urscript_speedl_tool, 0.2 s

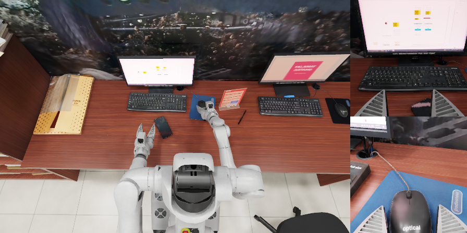R 180 1276 762, -16 61 78, 98 0 20, 78. L -191 1101 518, 3 39 92, 100 1 -4, 65. Camera 1302, -2 88 47, 100 2 0

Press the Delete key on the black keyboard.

speedl(in_tool([0.000, 0.000, 0.000, 0.00, 0.00, 0.00]), a=5) # right
rq_move(84) # right
speedl(in_tool([-0.004, 0.026, 0.078, 0.01, -0.11, 0.00]), a=5) # left
rq_move(209) # left
